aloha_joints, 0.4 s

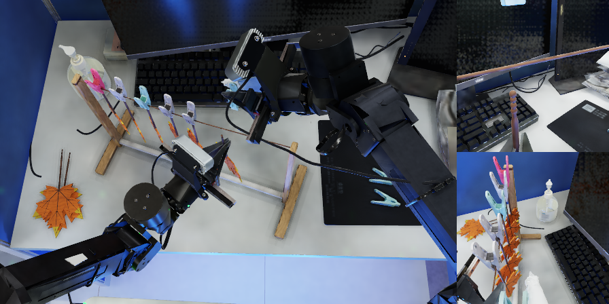R joints 33 99 107 -39 -34 -21, 368 32 355, 29 85 -45, 95 -32 -1, 16. L joints -37 79 27 54 1 3, 331 52 224, 79 -62 -1, -62 -79 0, 2. Camera 7 -19 987, 38 8 -92, 5 -100 -6
[-0.653, 1.385, 0.479, 0.947, 0.015, 0.046, 0.03, 0.568, 1.720, 1.861, -0.682, -0.593, -0.372, 0.18]

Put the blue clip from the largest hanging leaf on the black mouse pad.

[-0.855, 1.284, 0.388, 0.929, -0.186, 0.055, 0.00, 0.461, 1.759, 1.931, -0.922, -0.620, -0.546, 0.00]
